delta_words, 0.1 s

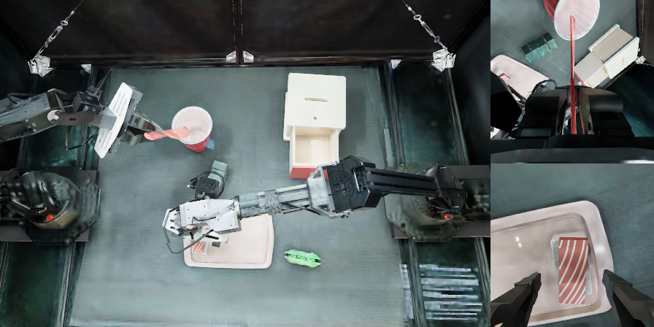R -121 994 152, 1 100 1, -97 0 25, 63. L -195 781 334, 65 75 12, 46 -51 73, 5. Camera 1031, -1 95 32, 100 1 0

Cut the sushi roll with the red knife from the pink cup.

R close 1 L left 3 up 19 near 5 tipaway 6 cw 15 tipleft 2 close 5
